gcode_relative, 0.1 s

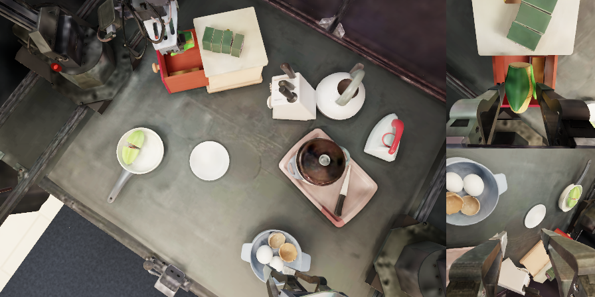R -161 -151 186, 0 57 -82, -27 79 55, 41. L 134 271 144, 6 -5 -100, -72 -70 0, 41. Camera -101 1 726, 14 9 -99, 53 -84 0

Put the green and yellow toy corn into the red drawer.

T1 G91 G1 X0.0 Y0.0 Z0.0 A0.0 B0.0 C0.0 S41.8
T2 G91 G1 X-1.9 Y-0.3 Z-2.6 A0.7 B-0.3 C-0.4 S21.5
